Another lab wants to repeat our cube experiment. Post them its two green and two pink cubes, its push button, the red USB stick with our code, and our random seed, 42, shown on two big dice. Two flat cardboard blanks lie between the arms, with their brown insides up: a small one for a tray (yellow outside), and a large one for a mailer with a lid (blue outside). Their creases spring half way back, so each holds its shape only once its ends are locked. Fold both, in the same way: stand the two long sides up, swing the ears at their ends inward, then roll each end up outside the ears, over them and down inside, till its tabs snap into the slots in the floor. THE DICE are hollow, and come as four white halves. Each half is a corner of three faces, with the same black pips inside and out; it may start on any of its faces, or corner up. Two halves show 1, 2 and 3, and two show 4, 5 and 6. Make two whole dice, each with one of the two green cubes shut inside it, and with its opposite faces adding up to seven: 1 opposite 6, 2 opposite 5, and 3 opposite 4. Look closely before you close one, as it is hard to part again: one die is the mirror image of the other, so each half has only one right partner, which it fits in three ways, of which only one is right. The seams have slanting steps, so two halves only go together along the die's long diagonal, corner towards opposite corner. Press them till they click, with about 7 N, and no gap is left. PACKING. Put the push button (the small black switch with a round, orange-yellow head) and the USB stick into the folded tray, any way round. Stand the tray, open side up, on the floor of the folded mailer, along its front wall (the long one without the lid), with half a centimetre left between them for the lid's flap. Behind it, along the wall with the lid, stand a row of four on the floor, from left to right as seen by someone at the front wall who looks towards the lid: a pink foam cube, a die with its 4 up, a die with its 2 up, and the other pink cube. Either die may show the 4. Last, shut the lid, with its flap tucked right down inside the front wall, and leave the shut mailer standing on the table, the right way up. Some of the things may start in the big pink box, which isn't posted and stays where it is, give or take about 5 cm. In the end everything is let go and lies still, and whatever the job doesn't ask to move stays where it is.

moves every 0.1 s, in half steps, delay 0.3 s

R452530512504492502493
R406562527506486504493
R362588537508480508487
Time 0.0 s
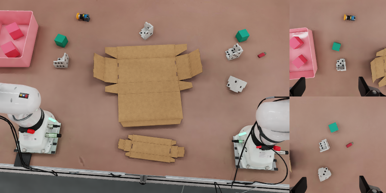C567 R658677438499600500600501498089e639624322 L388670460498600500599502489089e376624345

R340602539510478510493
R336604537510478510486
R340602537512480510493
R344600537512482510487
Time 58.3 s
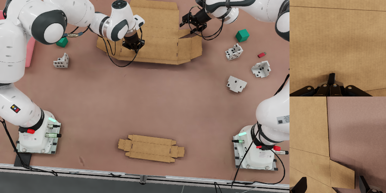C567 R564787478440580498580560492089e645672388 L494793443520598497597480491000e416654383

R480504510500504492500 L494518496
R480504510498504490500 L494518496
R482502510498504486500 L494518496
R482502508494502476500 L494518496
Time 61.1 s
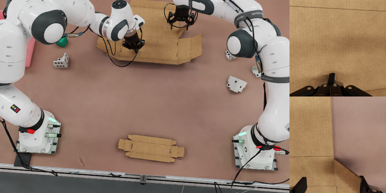C567 R557787477499597477600499491089e609690389 L494793443520598497597480491000e416654383

L494518496
L494518496
L494518496
R500498500500500502460 L494518496
R500498500500500502460 L494518496
R500498498500500502460 L494518496
R500498498500500502460 L494518496
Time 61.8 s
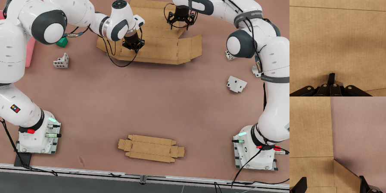C567 R557787477499597477600499491088e609690389 L494793443520598497597480491000e416654383

R500498496498500502460 L494518496
R500498496498500502460 L494518496
R500498494498500502471 L494518496
R500498494498500502487 L494518496
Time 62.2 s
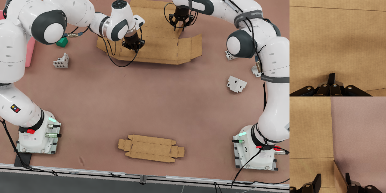C567 R557787478499598478600499490037e609690389 L494793443520598497597480491000e416654383

R498498494498500502495 L494518496
R498498494 L494518496
R498498494 L494518496
R498498494 L494518496
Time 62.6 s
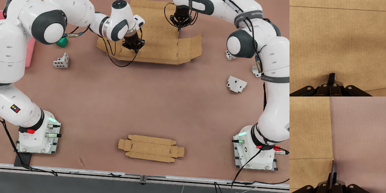C567 R557787478499598478600499490004e609690389 L494793443520598497597480491000e416654383

R498498494 L494518496
R498498494 L494518496
R498498494 L494518496
R498498496 L494518498
R496498496 L494518498
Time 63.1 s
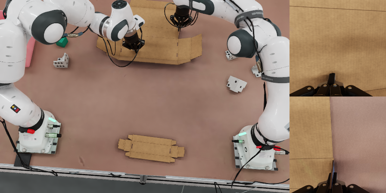C567 R557787478498597478600500490004e610690389 L494793443520598497597480491000e416654383

R496498498 L494518498
R496498498 L494518498
R496498498 L494518498
R496498498 L494518498
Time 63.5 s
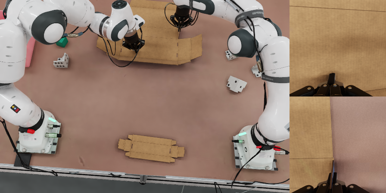C567 R557787478498597477599500490004e610689389 L494793443520598497597480491000e416654383

R496498498 L494518498
R496498498 L494518498
R496498498 L494518498
R496498498 L494518498
R496498498 L494518498
R496498498 L494518498
R496496496508498498496 L494518498
R496492494516498498496 L494518498
R498488494524498498496 L494518498
R502486490530500496496 L494518496
R508486486532500494496 L494518496
R512486484532502492496 L496518494
R512486482532504490496 L496518494
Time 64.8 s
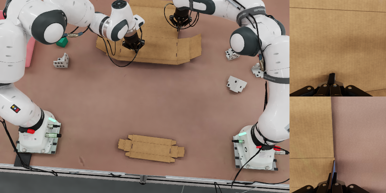C567 R556786478497599483600502491004e611683387 L494793443520598497597479491000e416654383

R510486484532504490496 L494518494
R510488486534502488496 L494518496
R508488488534502488496 L494518496
R508488488536502490496 L480476502
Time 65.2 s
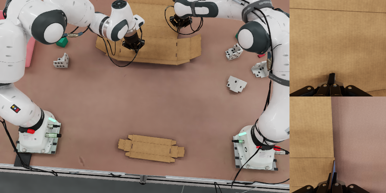C567 R556785477496600495600503492004e612671383 L494793443520598497597479491000e416654383

R508488488534502490496 L464434506
R510488490536502490496 L450394514
R516490496536502490496 L438356515502502498500
R518490502536502492496 L430356525506518486514
